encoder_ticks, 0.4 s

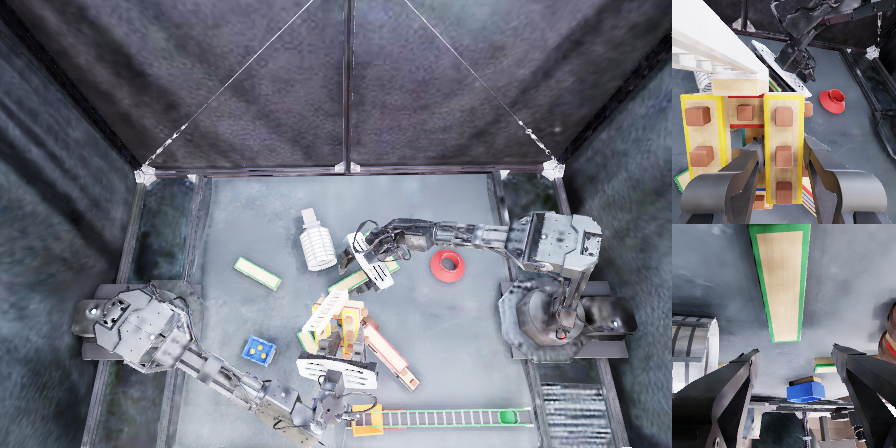R joints -22 19 15 36 43 105, 89 1 55, -26 42 -87, -86 -51 1, 55. L joints -29 23 -6 56 87 51, -54 1 207, 78 -31 -54, -17 -94 29, 31. Camera -188 18 1056, 40 2 -92, 0 -100 -2
1798,2263,2215,2455,2532,3239,55,1715,2312,1975,2682,3040,2633,31

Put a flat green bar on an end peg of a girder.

1798,2280,2210,2465,2516,3227,46,1715,2312,1974,2682,3040,2633,0
